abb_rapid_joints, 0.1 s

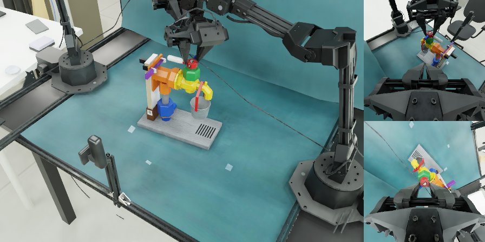R joints -1 17 -29 2 98 -142, 6 -21 270, -2 4 -100, -78 62 4, 28. L joints 45 -2 8 -54 84 92, 137 98 291, -53 -61 -59, -76 65 1, 0. Camera -682 -439 796, 61 40 -69, 55 -84 0
T_ROB_R: MoveAbsJ [-0.9,17.2,-28.9,1.9,98.0,-141.7], vmax, fine, tool0;
T_ROB_R: g_MoveTo 27.6;
T_ROB_L: MoveAbsJ [45.3,-1.9,7.8,-54.0,83.8,92.2], vmax, fine, tool0;
T_ROB_L: g_MoveTo 0.0;

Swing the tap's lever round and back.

T_ROB_R: MoveAbsJ [-1.1,17.6,-29.3,2.3,98.4,-122.0], vmax, fine, tool0;
T_ROB_R: g_MoveTo 17.5;
